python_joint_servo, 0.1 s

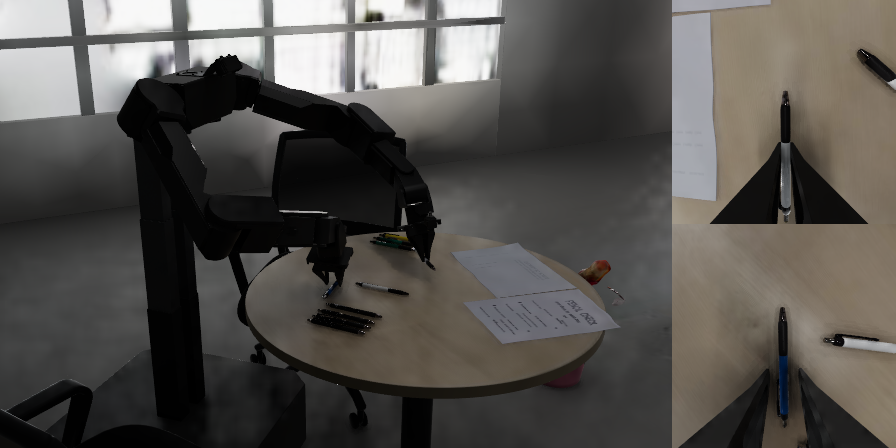R joints -54 30 80 -83 -50 36 55, 399 -60 22, -1 34 -94, 100 4 0, 32. L joints 68 -22 -93 57 67 -14 -47, 588 110 47, 28 -23 -93, -81 -58 -10, 10. Camera 993 -1665 797, -32 88 -34, 94 34 0
right.servo_j([-0.938, 0.520, 1.405, -1.457, -0.878, 0.635, 0.953])
right.gripper.move(0.032)
left.servo_j([1.195, -0.388, -1.623, 0.994, 1.173, -0.245, -0.816])
left.gripper.move(0.010)

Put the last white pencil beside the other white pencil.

right.servo_j([-0.925, 0.524, 1.406, -1.459, -0.868, 0.634, 0.941])
right.gripper.move(0.031)
left.servo_j([1.144, -0.367, -1.531, 1.087, 1.184, -0.036, -0.897])
left.gripper.move(0.004)
